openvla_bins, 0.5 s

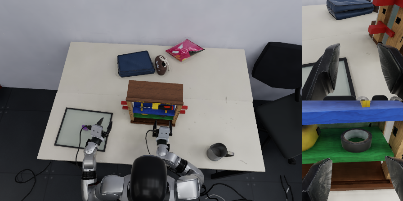R 61 117 1052, 7 -81 58, 100 8 -2, 66. L -227 107 1029, 32 -79 52, 95 29 -14, 46. Camera 1096, 2 -42 -91

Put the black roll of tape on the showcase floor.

131 106 138 127 127 128 203 128 128 128 128 128 128 140
